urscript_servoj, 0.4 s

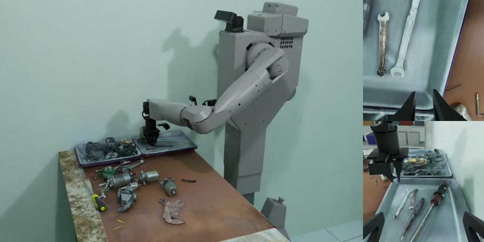R joints 59 13 -8 139 3 -1 16, 280 -242 162, 98 2 -21, 2 -100 0, 89. L joints 60 13 -88 -84 -30 -11 83, 492 -144 67, 0 0 -100, -11 99 0, 19. Camera 976 1631 868, -33 -88 -34, -94 35 0
servoj([1.0322, 0.2194, -0.1454, 2.4260, 0.0482, -0.0173, 0.2798]) # right
rq_move(3) # right
servoj([1.0459, 0.2318, -1.5293, -1.4734, -0.5312, -0.1851, 1.4422]) # left
rq_move(200) # left

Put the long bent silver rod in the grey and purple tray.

servoj([1.0474, 0.2631, -1.4777, -1.4213, -0.5093, 0.0203, 1.4479]) # left
rq_move(202) # left
